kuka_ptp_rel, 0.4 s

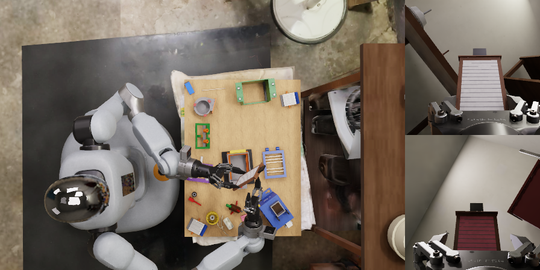R joints -8 48 -40 68 118 -36 -73, 545 -59 404, 2 83 56, 49 49 -72, 97. L joints 50 -69 19 -122 -56 -25 -29, 507 -39 394, 87 -29 39, -49 -49 72, 80. Camera 343 132 1992, 2 1 -100, 99 -12 2

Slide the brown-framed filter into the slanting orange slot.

R: PTP_REL {A1 0.91, A2 0.21, A3 -0.78, A4 1.06, A5 1.55, A6 0.67, A7 1.71}
R: GRIP(95.7)
L: GRIP(38.8)
